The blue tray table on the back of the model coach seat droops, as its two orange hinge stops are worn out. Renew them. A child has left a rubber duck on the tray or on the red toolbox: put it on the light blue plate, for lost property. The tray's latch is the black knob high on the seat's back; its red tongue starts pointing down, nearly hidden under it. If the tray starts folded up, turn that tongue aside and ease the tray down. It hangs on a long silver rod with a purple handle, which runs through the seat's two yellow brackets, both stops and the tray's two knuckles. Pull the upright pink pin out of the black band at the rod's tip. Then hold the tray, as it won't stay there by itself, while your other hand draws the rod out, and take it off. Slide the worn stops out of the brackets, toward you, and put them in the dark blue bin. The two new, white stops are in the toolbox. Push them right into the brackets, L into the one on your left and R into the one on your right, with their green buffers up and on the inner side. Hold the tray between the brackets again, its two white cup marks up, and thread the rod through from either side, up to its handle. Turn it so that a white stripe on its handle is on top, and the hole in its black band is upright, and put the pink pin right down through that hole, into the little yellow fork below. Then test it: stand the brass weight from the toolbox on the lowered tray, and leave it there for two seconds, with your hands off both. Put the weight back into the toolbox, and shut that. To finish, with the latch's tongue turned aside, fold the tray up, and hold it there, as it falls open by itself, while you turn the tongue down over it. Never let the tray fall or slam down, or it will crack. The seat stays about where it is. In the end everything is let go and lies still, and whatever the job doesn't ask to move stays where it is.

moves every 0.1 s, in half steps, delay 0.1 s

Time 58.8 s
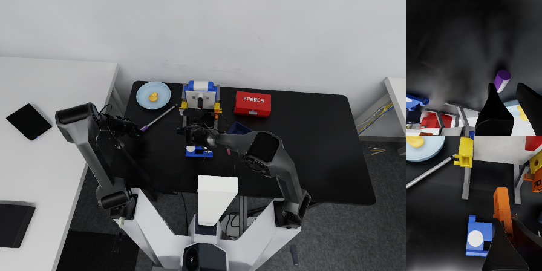C562 R499713369500581559600497504012 L429740381537586535430501572033

R584494483476488497500
R587500491476488499500
R588500489476488499500
R586498487476486499500
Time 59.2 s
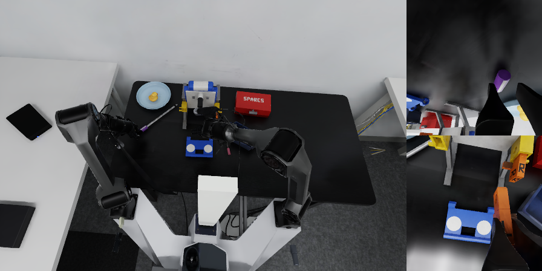C562 R514712367499588547599495511012 L429740381537586535430501572033

R584496483476486499500
R581504491476486499500
R580512501476488499500
R582520507476488499500
